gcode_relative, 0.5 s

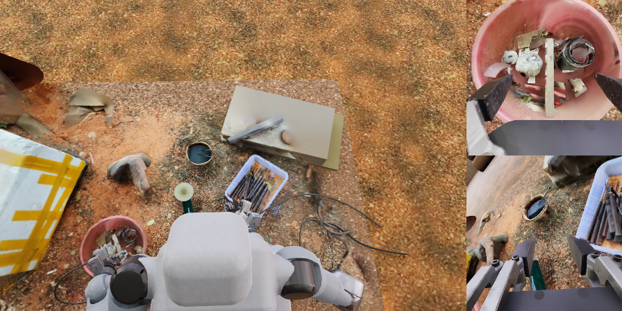R 335 -46 246, 78 28 -57, -10 -83 -55, 44. L 112 483 188, 47 25 -85, 46 -89 0, 101. Camera -12 -34 1569, 39 -2 -92, -3 -100 1

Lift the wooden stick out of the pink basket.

T1 G91 G1 X0.0 Y0.0 Z0.0 A0.0 B0.0 C0.0 S45.1
T2 G91 G1 X6.3 Y3.8 Z-34.9 A-0.6 B-0.2 C-0.5 S51.3
